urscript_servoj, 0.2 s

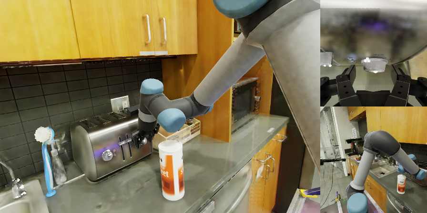R joints -188 -63 107 -160 -92 -9, 687 34 101, 44 -10 -89, 0 -99 11, 56. Camera 100 419 438, 74 -62 -25, -65 -75 -8
servoj([-3.2727, -1.0999, 1.8606, -2.7933, -1.6136, -0.1620])
rq_move(86)

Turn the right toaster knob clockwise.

rq_move(206)
